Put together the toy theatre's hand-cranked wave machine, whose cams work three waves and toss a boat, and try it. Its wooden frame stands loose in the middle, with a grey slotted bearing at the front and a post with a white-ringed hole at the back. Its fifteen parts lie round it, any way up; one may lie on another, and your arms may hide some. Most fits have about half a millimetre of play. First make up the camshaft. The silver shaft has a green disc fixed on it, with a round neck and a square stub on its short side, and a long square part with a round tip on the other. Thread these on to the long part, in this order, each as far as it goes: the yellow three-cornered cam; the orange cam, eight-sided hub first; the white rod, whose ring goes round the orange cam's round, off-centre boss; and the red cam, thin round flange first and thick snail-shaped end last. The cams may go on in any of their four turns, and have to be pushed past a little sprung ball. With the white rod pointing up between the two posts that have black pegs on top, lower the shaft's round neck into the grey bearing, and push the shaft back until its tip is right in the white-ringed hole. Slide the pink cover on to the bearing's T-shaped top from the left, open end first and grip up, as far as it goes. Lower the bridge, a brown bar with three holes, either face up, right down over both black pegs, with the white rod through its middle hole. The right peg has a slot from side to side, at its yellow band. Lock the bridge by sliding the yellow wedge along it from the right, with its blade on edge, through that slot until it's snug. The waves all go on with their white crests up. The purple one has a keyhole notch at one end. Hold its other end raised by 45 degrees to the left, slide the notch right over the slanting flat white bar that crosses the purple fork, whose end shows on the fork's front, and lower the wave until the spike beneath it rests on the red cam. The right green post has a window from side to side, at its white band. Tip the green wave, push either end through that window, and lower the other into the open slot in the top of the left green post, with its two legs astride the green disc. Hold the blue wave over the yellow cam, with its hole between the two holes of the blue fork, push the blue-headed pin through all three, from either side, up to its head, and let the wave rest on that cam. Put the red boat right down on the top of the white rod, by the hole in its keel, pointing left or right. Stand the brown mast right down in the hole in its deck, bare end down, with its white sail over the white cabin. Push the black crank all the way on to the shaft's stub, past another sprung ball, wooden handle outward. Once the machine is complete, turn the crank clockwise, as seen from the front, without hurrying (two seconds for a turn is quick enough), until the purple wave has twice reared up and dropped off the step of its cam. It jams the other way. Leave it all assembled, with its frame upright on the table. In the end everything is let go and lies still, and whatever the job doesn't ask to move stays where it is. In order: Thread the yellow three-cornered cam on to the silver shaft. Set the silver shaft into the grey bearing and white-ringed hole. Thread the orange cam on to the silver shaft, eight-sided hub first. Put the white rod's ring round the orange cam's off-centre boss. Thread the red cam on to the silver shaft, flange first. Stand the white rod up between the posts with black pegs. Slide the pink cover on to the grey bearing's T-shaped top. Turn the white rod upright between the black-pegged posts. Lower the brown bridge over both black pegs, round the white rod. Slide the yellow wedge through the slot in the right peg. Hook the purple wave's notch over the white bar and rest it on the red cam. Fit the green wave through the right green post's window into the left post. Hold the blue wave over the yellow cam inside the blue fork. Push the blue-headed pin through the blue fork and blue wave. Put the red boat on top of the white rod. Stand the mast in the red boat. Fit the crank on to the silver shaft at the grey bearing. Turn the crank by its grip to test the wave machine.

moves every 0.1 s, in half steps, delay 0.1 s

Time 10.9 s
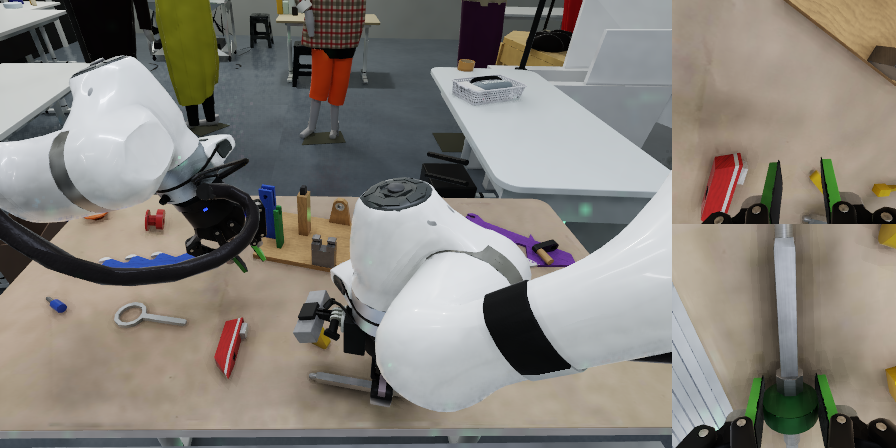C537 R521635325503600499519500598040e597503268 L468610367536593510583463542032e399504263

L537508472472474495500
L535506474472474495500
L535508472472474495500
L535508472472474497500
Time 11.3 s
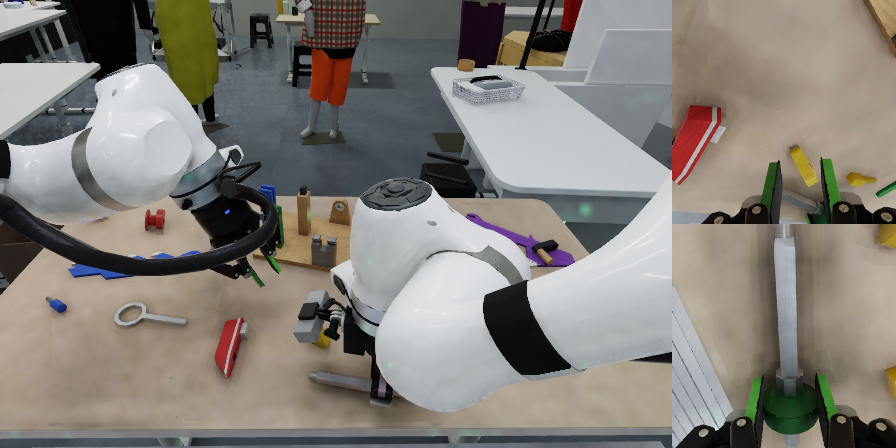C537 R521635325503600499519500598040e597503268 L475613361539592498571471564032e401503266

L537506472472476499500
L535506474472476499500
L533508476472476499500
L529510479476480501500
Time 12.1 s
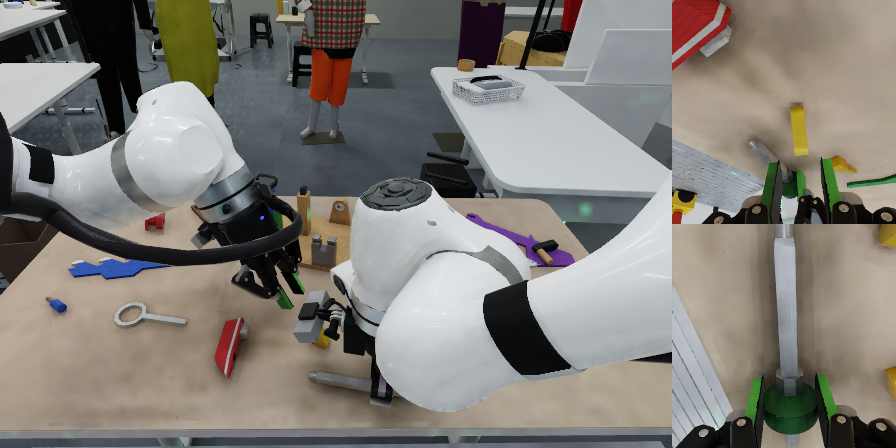C537 R521635325503600499519500598040e597503268 L486616352543588481549495587032e405504272

L512512497498498500500
L510510497498496500500
L510512495496496500500
L508510496
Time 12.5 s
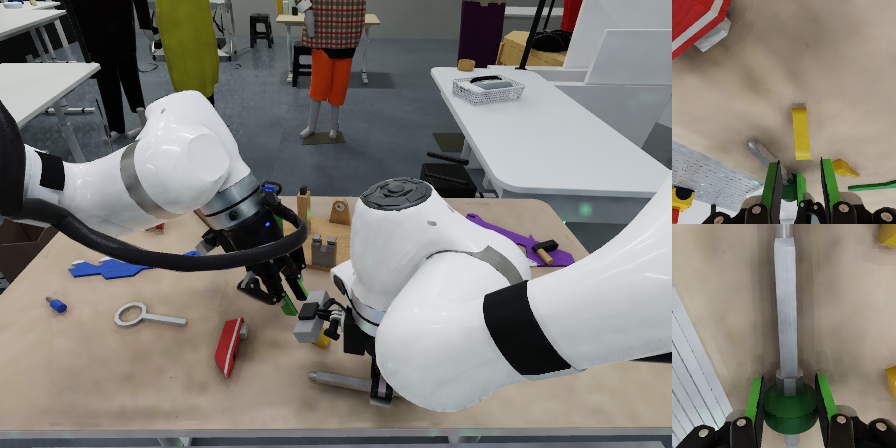C537 R521635325503600499519500598040e597503268 L488619351543588480547498588032e406504274

L506506500
L504500502
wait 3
L508502500494504500500
L512504499488510497500
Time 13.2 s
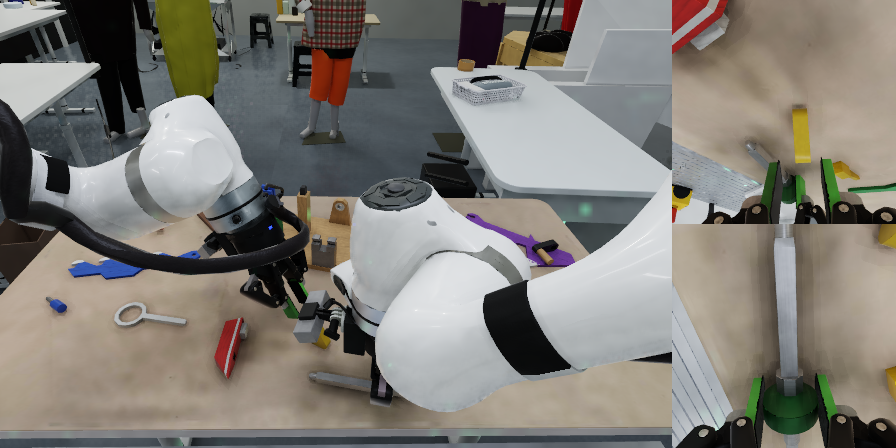C537 R521635325503600499519500598040e597503268 L489620350543588479547498588032e406504276

L508502502490508497500
L500500506
L496496498
L498496494
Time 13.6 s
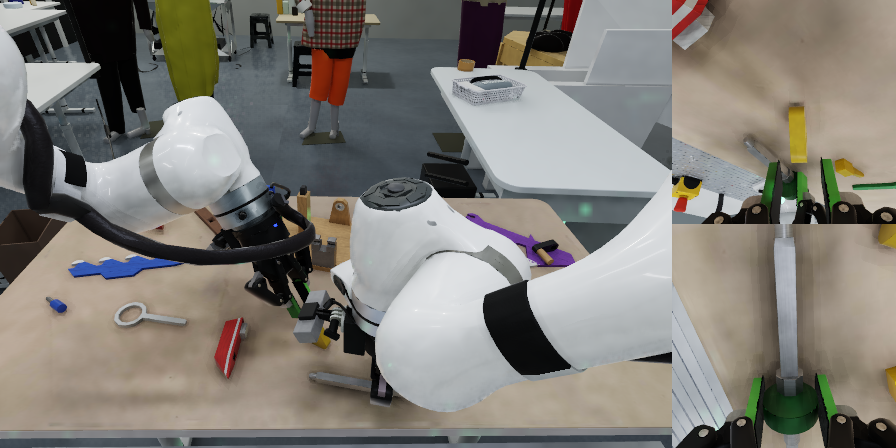C537 R521635325503600499519500598040e597503268 L490620351543586473551502586032e408505280

hold
hold
L504514492
L511526489
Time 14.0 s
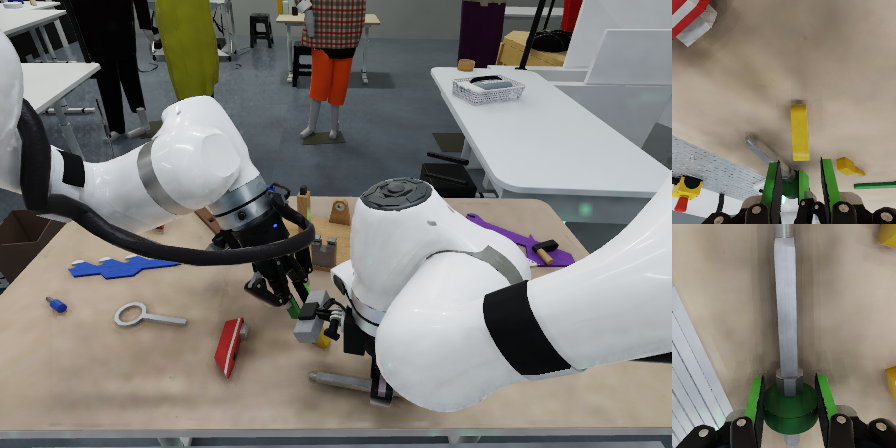C537 R521635325503600499519500598040e597503268 L490620350543586473551502586032e408505280

L514530491
L514524497
L510518499
L510516497
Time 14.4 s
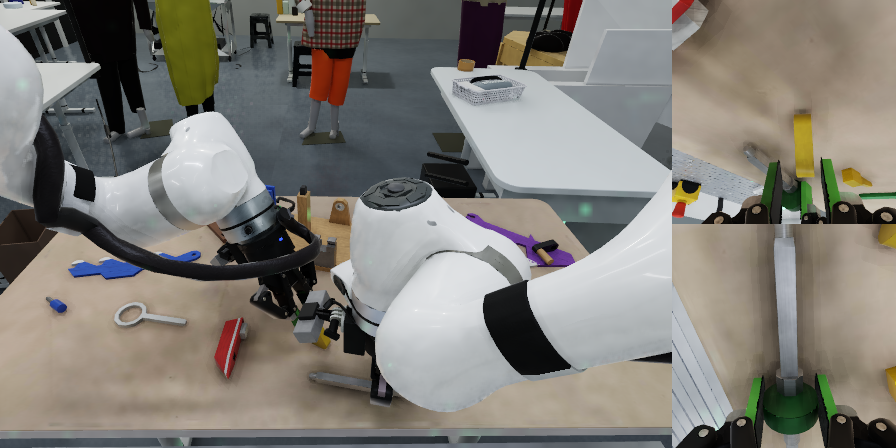C537 R521635325503600499519500598040e597503268 L492625348543586473551502586032e409505281

L510516497
L508514498
L506512498
L506510498
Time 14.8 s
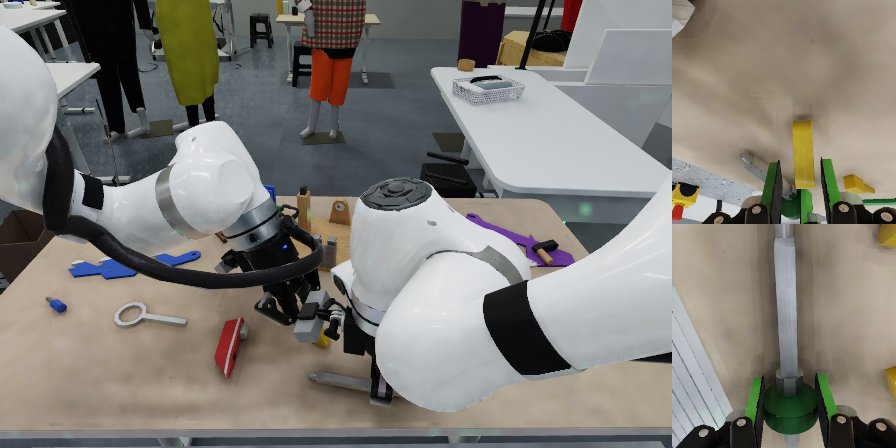C537 R521635325503600499519500598040e597503268 L494628348543586473551502586032e411506283

L506510498
L506508500
L504506500
L502502500500500500468
